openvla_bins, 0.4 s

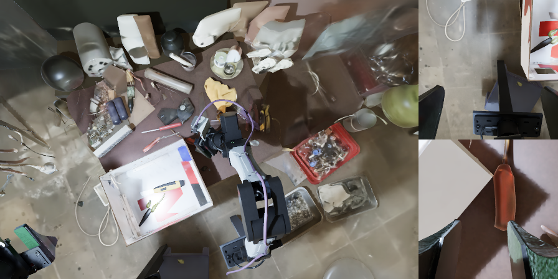R -36 21 919, -77 -5 63, 38 -83 40, 41. L -409 252 550, -20 -28 94, 92 -38 8, 87. Camera 990, 0 -17 -99

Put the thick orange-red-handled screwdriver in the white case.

123 125 158 132 129 135 119 128 128 128 128 128 128 255
